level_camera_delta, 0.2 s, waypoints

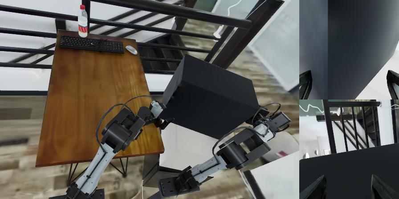R 732 567 553, 12 27 96, -7 96 -26, 59. L 311 718 535, 87 -2 49, 49 -10 -87, 98. Camera 846, 22 75 63, 96 -28 0

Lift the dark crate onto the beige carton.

R505493494503478507501 L575460441500508496500
